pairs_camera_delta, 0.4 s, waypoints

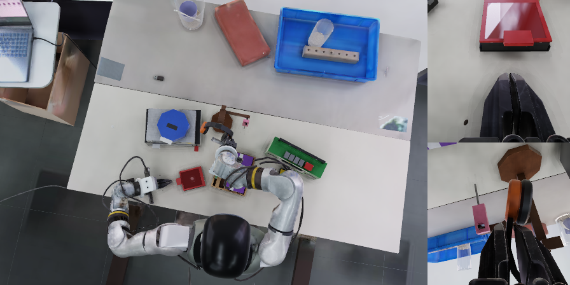R 53 -12 1201, 12 -48 87, -91 -40 -10, 7. L -158 142 1316, 88 -14 46, 24 96 -16, 0. Camera 1333, 0 -16 -99

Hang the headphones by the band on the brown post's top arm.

R: position x=+4 y=-9 z=+12 rotation rx=+3.3 ry=+6.8 rz=-8.4 grip=-7
